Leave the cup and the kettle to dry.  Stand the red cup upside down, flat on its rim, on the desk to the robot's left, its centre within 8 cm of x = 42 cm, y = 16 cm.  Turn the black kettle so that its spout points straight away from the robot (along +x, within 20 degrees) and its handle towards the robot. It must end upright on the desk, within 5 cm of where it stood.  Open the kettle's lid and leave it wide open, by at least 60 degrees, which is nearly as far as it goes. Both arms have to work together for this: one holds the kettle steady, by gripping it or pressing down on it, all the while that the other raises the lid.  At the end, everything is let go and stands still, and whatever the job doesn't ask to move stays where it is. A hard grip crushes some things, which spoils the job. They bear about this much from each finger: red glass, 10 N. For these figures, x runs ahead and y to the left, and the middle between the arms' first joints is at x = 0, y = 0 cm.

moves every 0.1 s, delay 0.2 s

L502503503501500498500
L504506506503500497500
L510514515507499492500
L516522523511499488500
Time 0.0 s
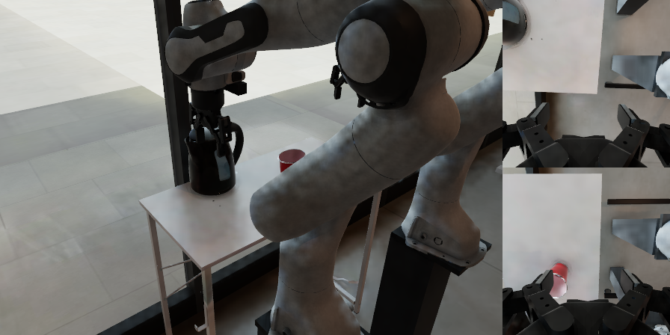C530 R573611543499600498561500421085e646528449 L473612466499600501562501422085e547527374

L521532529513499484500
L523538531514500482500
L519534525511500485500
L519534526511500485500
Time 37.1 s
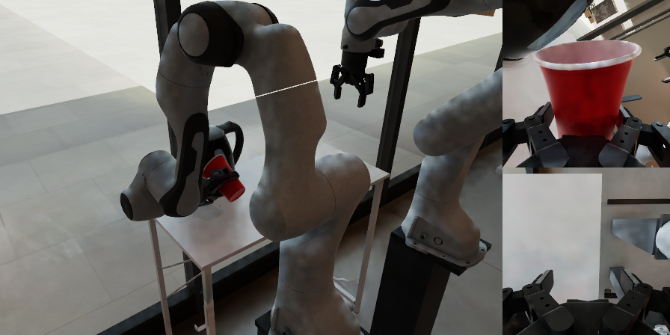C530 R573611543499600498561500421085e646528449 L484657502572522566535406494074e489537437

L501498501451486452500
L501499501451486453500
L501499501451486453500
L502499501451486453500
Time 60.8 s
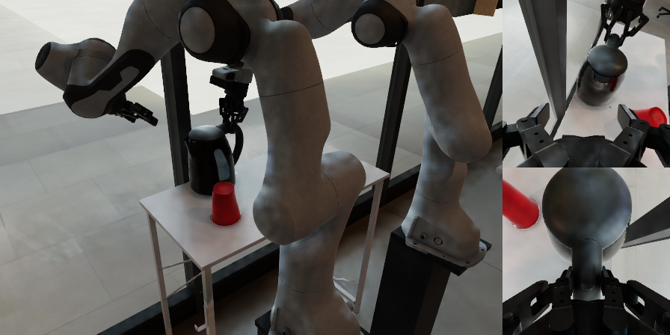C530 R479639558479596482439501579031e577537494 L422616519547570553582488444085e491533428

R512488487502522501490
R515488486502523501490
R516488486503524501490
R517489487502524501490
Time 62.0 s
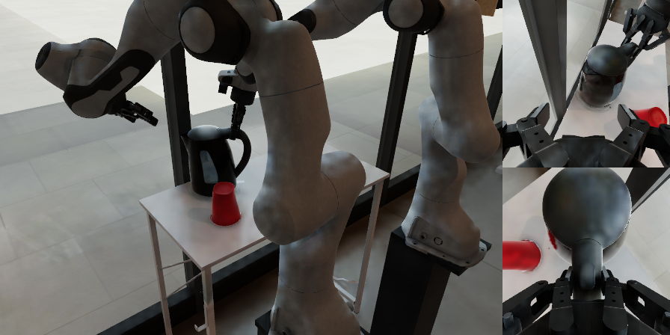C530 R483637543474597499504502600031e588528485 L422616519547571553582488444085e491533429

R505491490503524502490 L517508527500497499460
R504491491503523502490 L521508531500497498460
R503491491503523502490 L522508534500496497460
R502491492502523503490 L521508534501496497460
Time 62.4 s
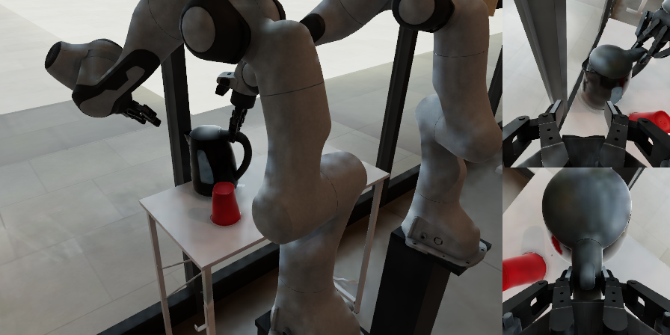C530 R484637538476597507529501596031e591527483 L426618525545572553582489444042e492533430

R500491493502523503490 L520508534501495497473
R499491493503523503490 L519509534501495498488
R499492496503520503490 L518509532501495498500
R499493498503515503490 L517508530501496497500
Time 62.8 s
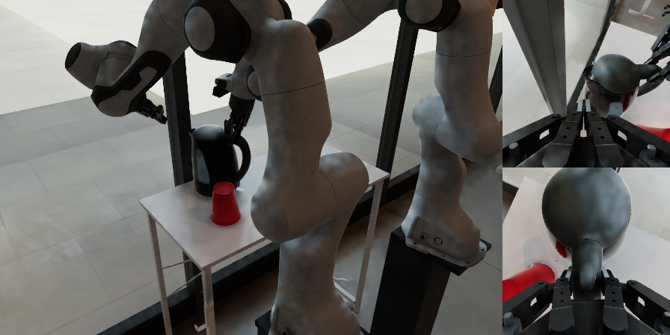C530 R484638534479597513552500585031e592526481 L432620534544572554583489446001e494533433

R499493501502510503490 L514506525500496497500
R500494505503506502490 L510505521500496497500
R501495507503503502490 L507504518501496497499
R501496508503502502490 L506502516501496497499
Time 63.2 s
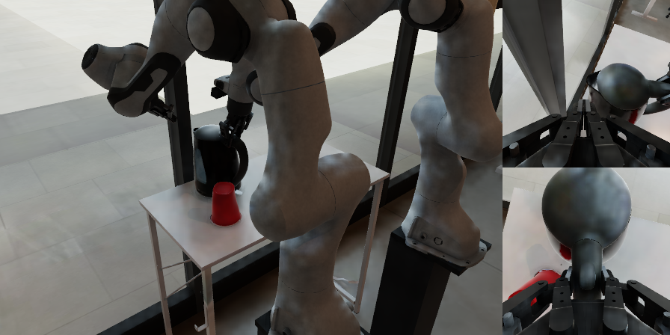C530 R483638531480597515563501577031e592526480 L438623542543572554584489447001e495533435

R501496508503501502490 L505502514501497497499
R501497508503501501490 L504502513501497497499
R501498508503500501490 L504502513501497497499
R501499508503500501490 L504502513501497498499
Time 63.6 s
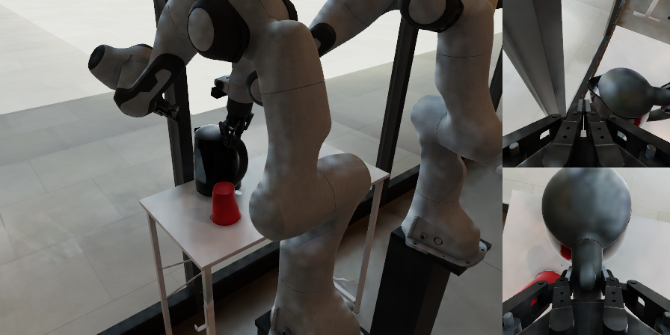C530 R483638531480597515565501576031e592526480 L439624544543572555585489448001e495534436

R501499508503500501490 L503501512501497498499
R501500508503500501490 L502501510501497497499
R501501508503500501490 L501500508500497497499
R501501508503500501490 L500500506500497497499
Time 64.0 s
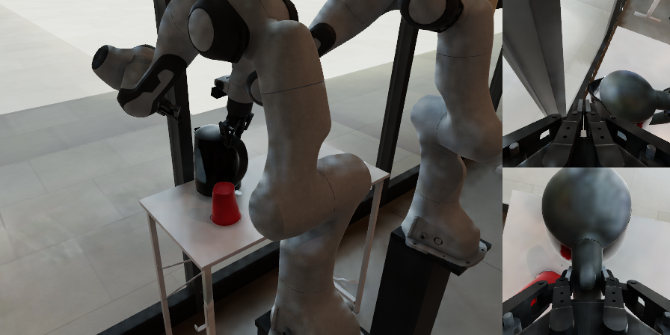C530 R483638531480597515565501576031e592526480 L440624546542572555585490448001e496534437

R501501508503500501490 L500500506500498497499
R501501508503500501490 L500500506501498497499
R501501508503500501490 L500500506
R500501507503500501490 L499500505
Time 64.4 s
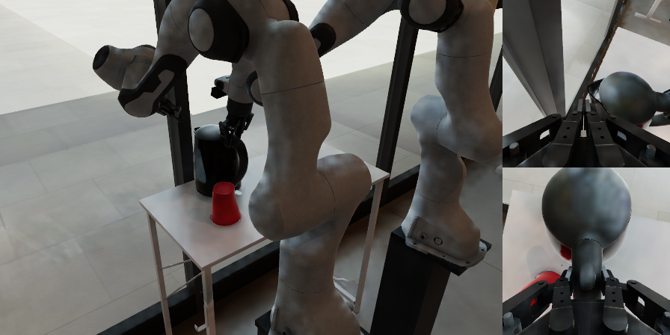C530 R483638531480597516565501576031e592526480 L441624547543571556586488450001e496534437

R500500506 L498499503
R498499504 L497498502
R497498502 L497498501
R497498501 L497498500
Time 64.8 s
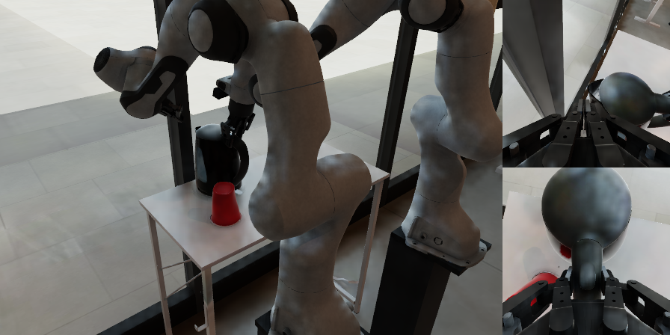C530 R484639532479596517565500576031e592526480 L441625548543570556586487450001e495535437

R496498501
R497498501
R497498501
R497498501
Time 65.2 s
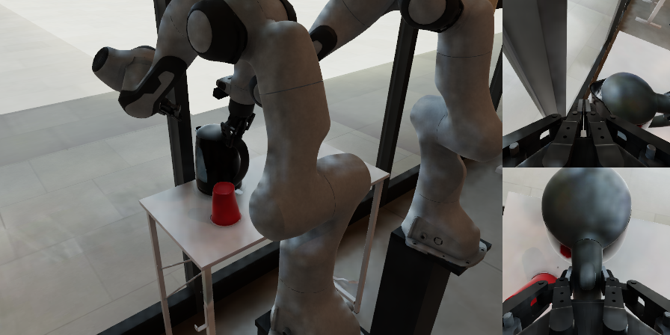C530 R484639533479596518565500576031e592526480 L440624548543570557586488451001e495535437

R497498500
R497498500
R497499500
R498499500
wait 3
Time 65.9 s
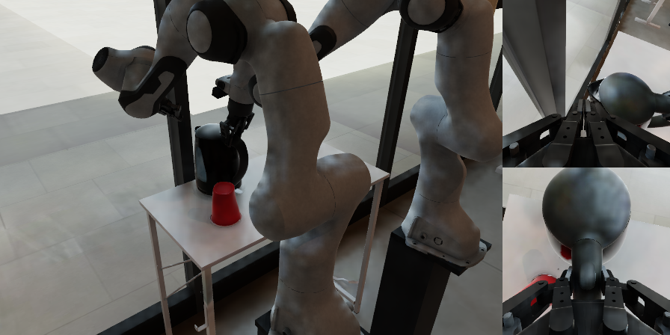C530 R483638533479596518565500576031e592526480 L440624548543570557586487450001e495535437

hold
L502502502
L505504504
L511509510
L516513516
L519517519
L519518520
L516516517
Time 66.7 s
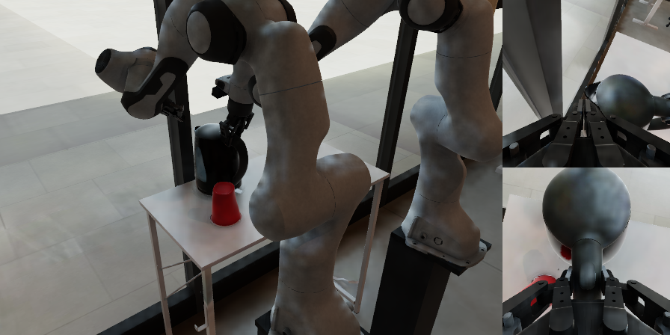C530 R483638533479596518565500576031e592526480 L444626550545569556585486449001e495536439

L512515513
L508513509
L506511507
L504509505
